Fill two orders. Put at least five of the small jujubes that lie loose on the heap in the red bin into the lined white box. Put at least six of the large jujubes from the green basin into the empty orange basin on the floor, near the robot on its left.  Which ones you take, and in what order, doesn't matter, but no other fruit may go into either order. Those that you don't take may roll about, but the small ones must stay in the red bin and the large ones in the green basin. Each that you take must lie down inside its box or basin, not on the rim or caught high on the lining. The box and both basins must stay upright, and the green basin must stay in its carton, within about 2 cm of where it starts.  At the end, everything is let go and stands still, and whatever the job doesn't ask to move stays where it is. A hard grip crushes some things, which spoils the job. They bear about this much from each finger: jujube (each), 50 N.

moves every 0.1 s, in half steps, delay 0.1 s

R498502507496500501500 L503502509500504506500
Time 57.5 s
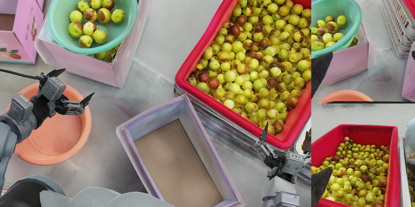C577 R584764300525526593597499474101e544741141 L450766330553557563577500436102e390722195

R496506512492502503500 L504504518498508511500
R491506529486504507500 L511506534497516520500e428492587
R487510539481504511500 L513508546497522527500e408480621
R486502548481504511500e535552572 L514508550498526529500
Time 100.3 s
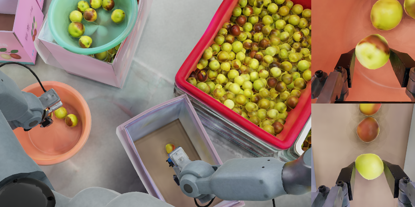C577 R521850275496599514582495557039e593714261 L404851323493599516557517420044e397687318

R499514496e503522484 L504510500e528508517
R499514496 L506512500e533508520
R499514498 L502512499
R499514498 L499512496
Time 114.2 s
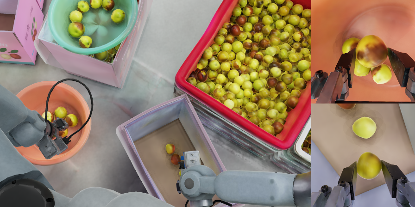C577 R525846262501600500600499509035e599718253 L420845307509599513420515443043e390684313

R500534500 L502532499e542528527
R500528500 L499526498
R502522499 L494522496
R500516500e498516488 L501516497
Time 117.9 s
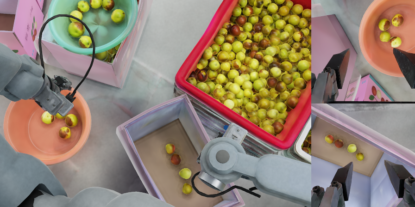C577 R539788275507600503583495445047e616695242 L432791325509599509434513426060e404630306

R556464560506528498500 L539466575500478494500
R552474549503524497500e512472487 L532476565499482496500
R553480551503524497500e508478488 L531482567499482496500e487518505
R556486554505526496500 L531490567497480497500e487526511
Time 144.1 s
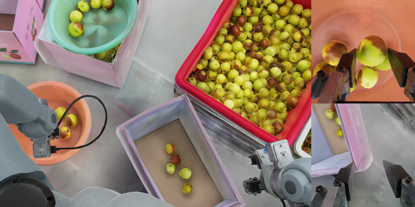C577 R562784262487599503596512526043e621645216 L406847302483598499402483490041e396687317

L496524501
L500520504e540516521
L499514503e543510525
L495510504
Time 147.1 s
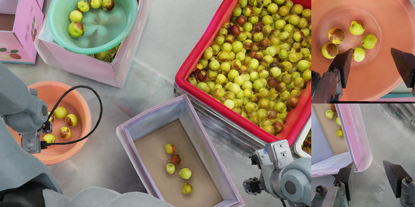C577 R562784262487599503596512526043e621645216 L405820303481598500402481490053e399659318

L503462497
L502484495
L503494497
hold
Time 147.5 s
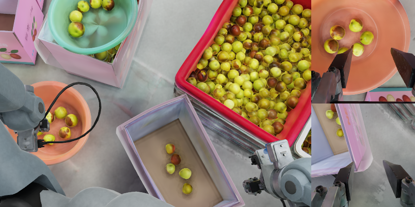C577 R562784262487599503596512526043e621645216 L405813303481598500402481490053e400652316

hold
L503500497
L503500497
hold
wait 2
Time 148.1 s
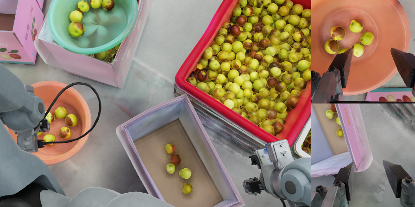C577 R562784262487599503596512526043e621645216 L406813302481598500402481490053e400651316

hold
hold
hold
hold
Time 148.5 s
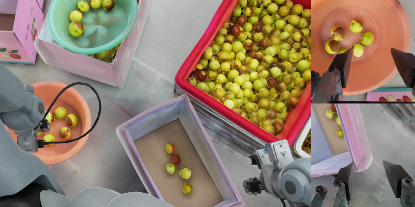C577 R562784262487599503596512526043e621645216 L406813302481598500402481490053e400651316

hold
hold
hold
hold
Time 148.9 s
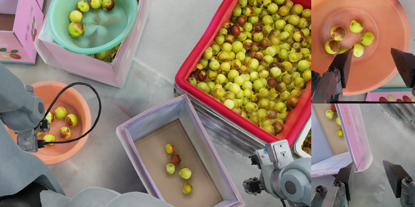C577 R562784262487599503596512526043e621645216 L406813302481598500402481490053e400651316

hold
hold
hold
hold
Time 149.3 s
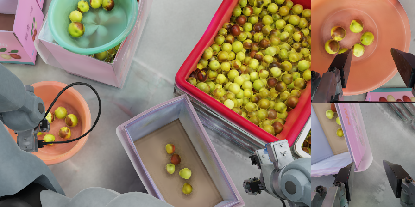C577 R562784262487599503596512526043e621645216 L406813302481598500402481490053e400651316

done
